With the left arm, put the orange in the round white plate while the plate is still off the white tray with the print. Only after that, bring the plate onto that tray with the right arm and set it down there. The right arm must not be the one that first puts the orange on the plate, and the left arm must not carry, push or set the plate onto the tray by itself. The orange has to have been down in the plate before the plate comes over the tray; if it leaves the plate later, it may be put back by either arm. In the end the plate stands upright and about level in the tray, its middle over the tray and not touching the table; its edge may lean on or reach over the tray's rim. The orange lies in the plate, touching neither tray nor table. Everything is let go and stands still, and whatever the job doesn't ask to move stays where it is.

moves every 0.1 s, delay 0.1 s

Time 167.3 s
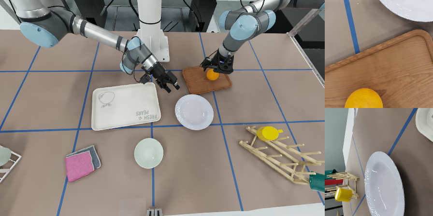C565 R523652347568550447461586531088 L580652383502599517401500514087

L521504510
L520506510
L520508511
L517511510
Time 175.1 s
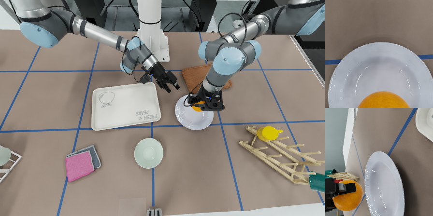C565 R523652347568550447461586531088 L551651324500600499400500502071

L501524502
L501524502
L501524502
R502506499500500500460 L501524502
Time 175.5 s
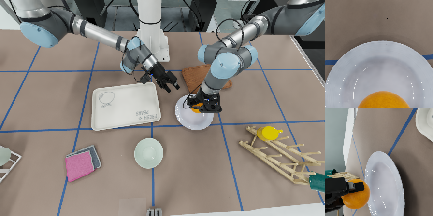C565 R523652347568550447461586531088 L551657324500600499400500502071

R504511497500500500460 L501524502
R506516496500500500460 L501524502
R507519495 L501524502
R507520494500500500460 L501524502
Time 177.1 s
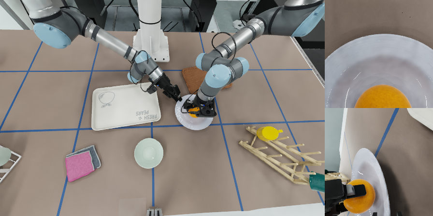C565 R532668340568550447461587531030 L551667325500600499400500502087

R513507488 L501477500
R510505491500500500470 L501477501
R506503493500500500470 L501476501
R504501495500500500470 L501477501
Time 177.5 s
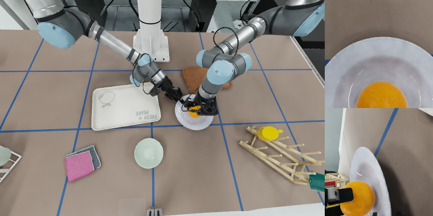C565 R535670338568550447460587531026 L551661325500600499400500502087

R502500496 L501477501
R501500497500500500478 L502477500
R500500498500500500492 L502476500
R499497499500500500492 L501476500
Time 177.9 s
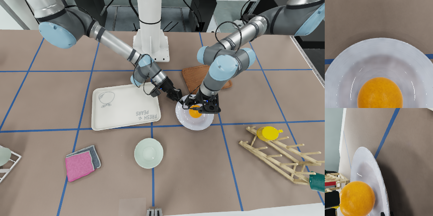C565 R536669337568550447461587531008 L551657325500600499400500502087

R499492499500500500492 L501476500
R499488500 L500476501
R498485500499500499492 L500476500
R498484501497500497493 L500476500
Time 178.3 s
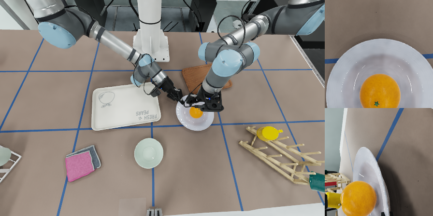C565 R536667337569549447461587530007 L551650325500600499400500501087

R498483501496500496493 L500476500
R498482501495500494494 L500475500
R499481502495500493495 L499475500
R500480503494500492495 L499475500
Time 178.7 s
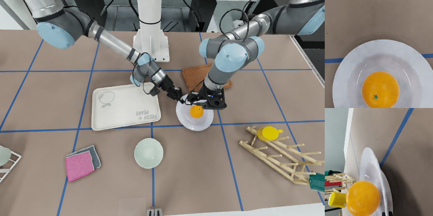C565 R535663336570546445464589528005 L551646325500600499400500501087

R500480502494500492495 L499476500
R499481502495500493495 L499476500
R500481502495500494495 L500476500
R500481502497500496495 L500476500
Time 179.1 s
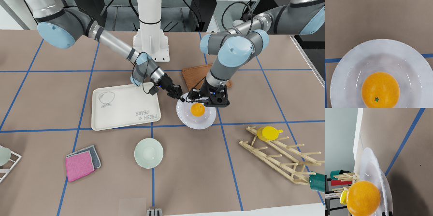C565 R535659336573539443469592524005 L551640325500600499400500501087

R500481503498500497495 L500475500
R500480503 L500475501
R500481503 L500475501
R500486502 L499481501
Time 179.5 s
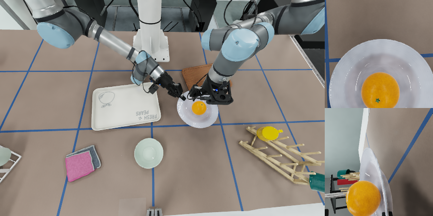C565 R536654337573536442472593522005 L551635325500600499400500501087

R499490502 L499487500
R499494501 L499492500
R499496501 L500495500
R499497501 L500497500
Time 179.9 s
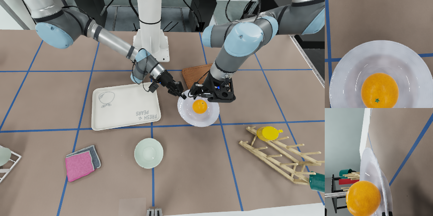C565 R536652337573536442472593522005 L551632325500600499400500501087

R499498501 L500498500
hold
hold
hold
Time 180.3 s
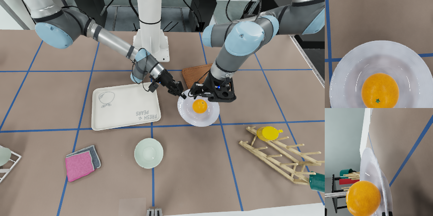C565 R536652337574536442472593522005 L551631325500600499400500502087

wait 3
R494502501
R477506503500501500496
R450511506501503501495
R420513509501505501496
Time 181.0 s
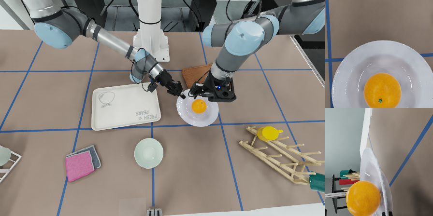C565 R530653338573536442472593522005 L551631325500600499400500502087

R391512513502507501495
R368506516502509501496
R392502514502507500495
R383493515502507500495
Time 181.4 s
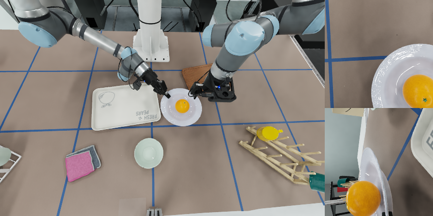C565 R506655341569537438472593525005 L551631325500600499400500502087

R380483516501508500495
R374473517501508501495
R401475514501506501495
R408470513501506501496
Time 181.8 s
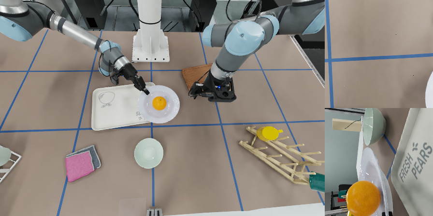C565 R478652345565538434474593527005 L551631325500600499400500502087

R422470511501505500495
R438473509501504500495
R457480506500503500496
R474487504
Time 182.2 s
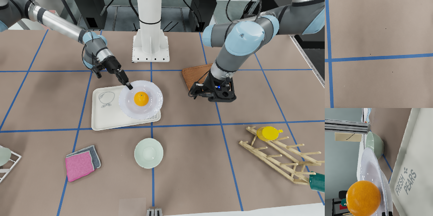C565 R460645347562539432475592529005 L551631325500600499400500502087

R487493502
R494497501
R498499500
hold
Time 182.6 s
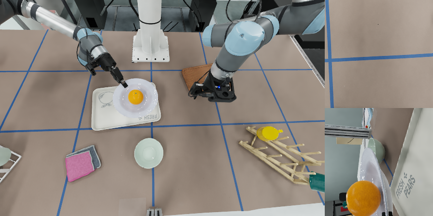C565 R457643348562538431475592529005 L551631325500600499400500502087

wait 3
R497504502501502500496
R493508504501504500496
R489511506500506500496
R486513508500507500496
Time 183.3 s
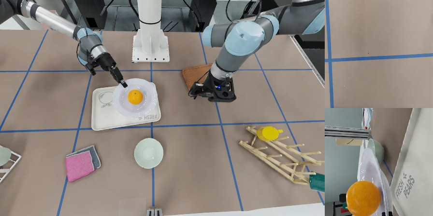C565 R457644348561539431476592530005 L551631325500600499400500502087

R484515508500508500496
R484516509500509500496
R483516509500509500496
R483516509500509500496
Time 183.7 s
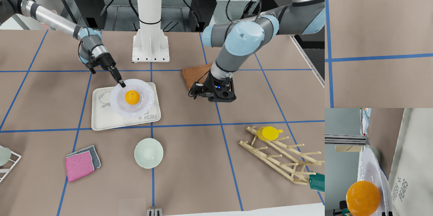C565 R453647350556538426478592532005 L551631325500600499400500502087

R483516509500509500496
R483516509500509500496
R483516509500509500496
R483516509500508501496
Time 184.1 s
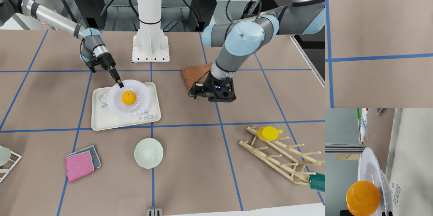C565 R449651352550538423481592533005 L551631325500600499400500502087

R485518508500508501496
R486519507500508501496
R489521506500507500496
R491522504500505500496
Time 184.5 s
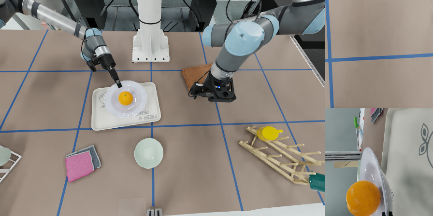C565 R446655354545539419482592535005 L551631325500600499400500502087

R495522502502504501496
R497522500503502502496
R499522499505501503496
R500522499506500503496
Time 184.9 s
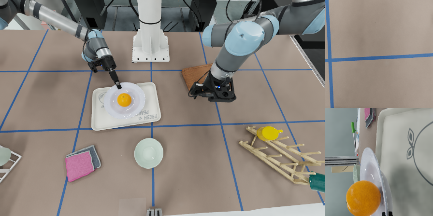C565 R445660355542540419483591537005 L551631325500600499400500502087

R500520497506500503496
R500518497505500503496
R499514499505500503522
R498510501506500503522
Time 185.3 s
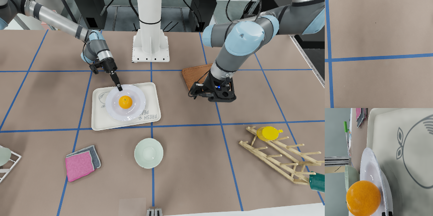C565 R445665355541545421481589541005 L551631325500600499400500502087

R497506502506500503522
R497504504507500504521
R496502504507500504516
R496501505507500504500
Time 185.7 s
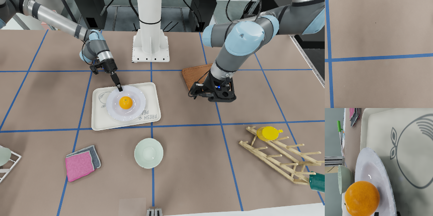C565 R445666356540550423478586546027 L551631325500600499400500502087

R494499508505500503500
R493497510503500502500
R491495513
R491494517
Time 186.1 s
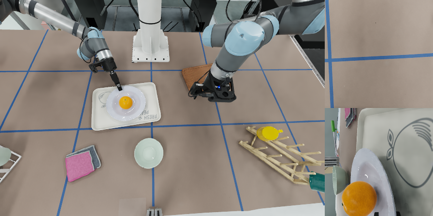C565 R443666357539554426476584549026 L551631325500600499400500502087

R490492518
R489491519
R490489518
R490487517
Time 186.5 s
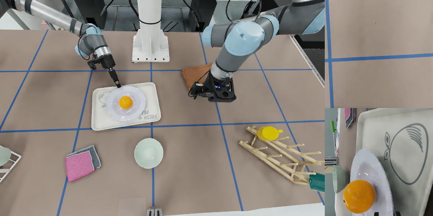C565 R441664362539555426476584549026 L551631325500600499400500502087

R492484514
R493482512
R494480509500500500540
R496479507500500500540
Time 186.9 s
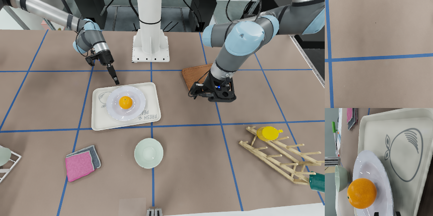C565 R440660365539555426476584549026 L551631325500600499400500502087

R496478505500500500540
R497477504500500500540
R497477504500500500540
R498476503500500500537
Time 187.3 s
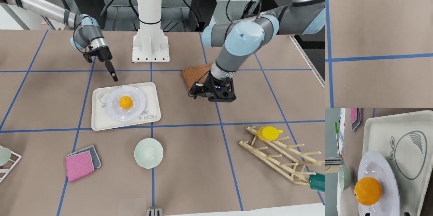C565 R439654366539554426477584549066 L551631325500600499400500502087

R498482502500500500522
R499488502500500500522
R499493501500500500518
R499497501500500500507
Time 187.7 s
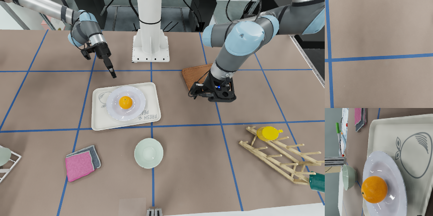C565 R439651367539554426477584549087 L551631325500600499400500502087

hold
hold
hold
hold
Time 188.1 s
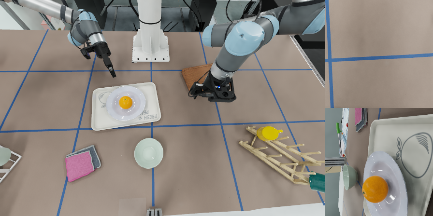C565 R439650367539554426477584549088 L551631325500600499400500502087

hold
hold
hold
hold
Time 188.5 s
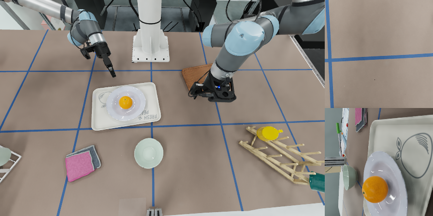C565 R438650367539554426477584549088 L551631325500600499400500502087

hold
hold
hold
hold
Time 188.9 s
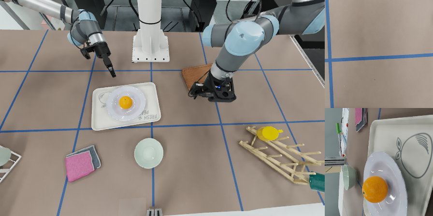C565 R438650367539554426477584549088 L551631325500600499400500502087

hold
hold
hold
hold
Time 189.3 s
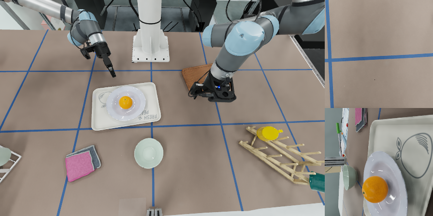C565 R438650367539554426477584549088 L551631325500600499400500502087

done
